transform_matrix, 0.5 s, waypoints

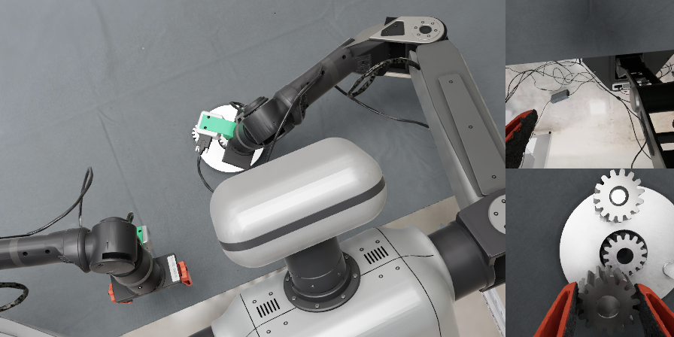R 328 1 73, 17 20 -97, 77 -64 0, 42. L 129 229 166, -29 -4 -96, -11 -99 7, 97. Camera 67 83 1316, 16 -7 -98, -40 -92 0
right matrix: 0.621 0.765 0.168 0.328 0.739 -0.644 0.200 0.001 0.261 0.000 -0.965 0.073; gripper: 0.042
left matrix: 0.951 -0.109 -0.288 0.129 -0.124 -0.992 -0.035 0.229 -0.282 0.069 -0.957 0.166; gripper: 0.097

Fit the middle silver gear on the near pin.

right matrix: 0.620 0.766 0.170 0.316 0.738 -0.643 0.204 0.001 0.265 -0.001 -0.964 0.069; gripper: 0.028
left matrix: 0.951 -0.109 -0.288 0.128 -0.124 -0.992 -0.036 0.229 -0.282 0.070 -0.957 0.166
